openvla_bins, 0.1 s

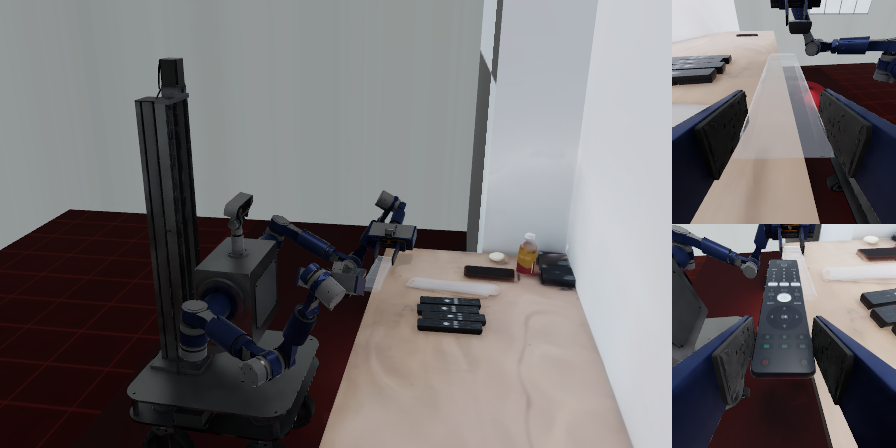R 23 168 1721, 27 19 95, 95 11 -29, 41. L 152 111 2043, -26 55 -80, -96 -9 25, 52. Base. Camera 856, 0 -94 -34

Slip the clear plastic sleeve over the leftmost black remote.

128 128 128 128 128 128 0 128 126 131 128 128 127 32 128 128 128
